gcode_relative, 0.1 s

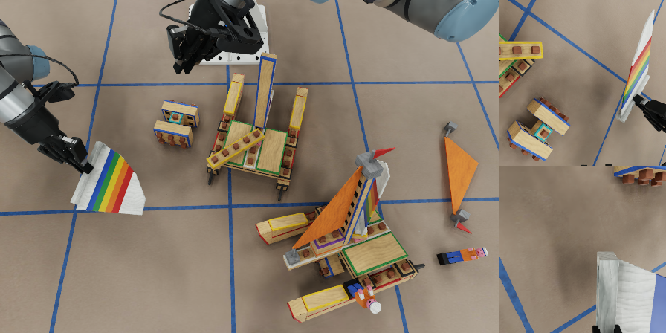R 531 -344 118, 34 41 -85, 23 84 49, 15. L 397 -96 301, 14 -52 -84, 39 -75 53, 20. Camera 851 -9 816, -41 6 -91, 5 100 5

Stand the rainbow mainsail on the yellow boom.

T1 G91 G1 X-13.3 Y21.3 Z9.0 A3.5 B1.8 C3.9 S0.0
T2 G91 G1 X0.0 Y0.0 Z0.0 A0.0 B0.0 C0.0 S20.1
